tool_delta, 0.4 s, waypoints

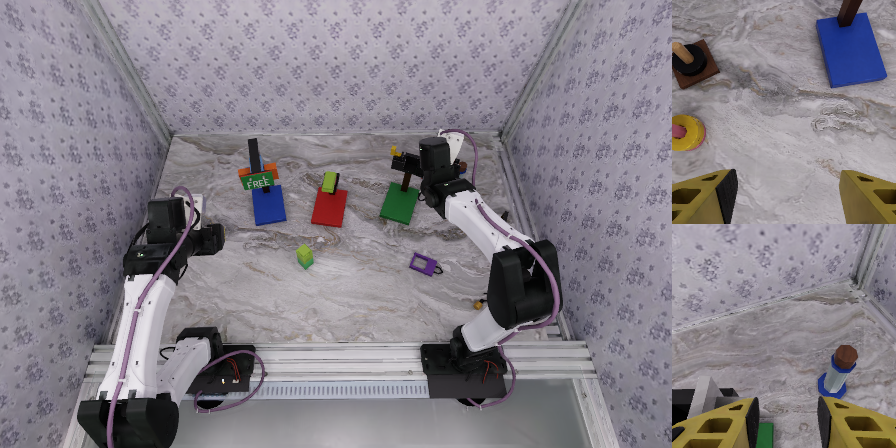R 266 746 629, 31 48 82, 93 2 -36, 29. L -315 757 418, -2 77 64, 100 0 3, 53. Camera 957, -1 86 50, 100 1 0

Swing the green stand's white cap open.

R496500481499498496501 L500500500500500500501
